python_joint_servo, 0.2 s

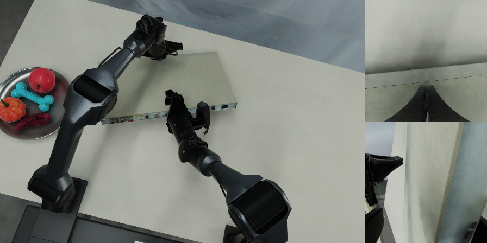R joints 25 108 -51 41 -22 63, 343 50 111, 71 46 -54, -45 -29 -84, 79. L joints -20 138 -120 0 64 -38, 519 142 68, 22 -6 -97, 38 -91 14, 0. Camera -1 6 953, 34 -1 -94, 28 -96 11
right.servo_j([0.429, 1.893, -0.889, 0.709, -0.381, 1.097])
right.gripper.move(0.079)
left.servo_j([-0.345, 2.406, -2.098, -0.007, 1.124, -0.665])
left.gripper.move(0.000)

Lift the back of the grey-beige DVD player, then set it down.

right.servo_j([0.419, 1.854, -0.916, 0.723, -0.386, 1.060])
right.gripper.move(0.073)
left.servo_j([-0.331, 2.369, -2.095, -0.007, 1.091, -0.650])
